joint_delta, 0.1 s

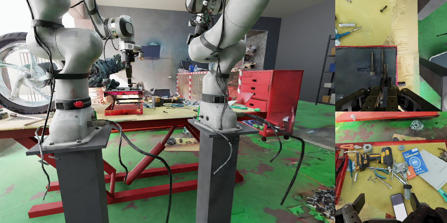R joints -6 -62 -5 -160 0 124 -9, 349 -352 384, 46 1 -89, -1 -100 -2, 90. L joints -15 -23 -19 -153 -10 130 68, 319 86 196, -2 -1 -100, -100 8 2, 10. Camera -685 87 233, 95 -22 -22, -23 -97 0

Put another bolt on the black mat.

L518447531453510501540490
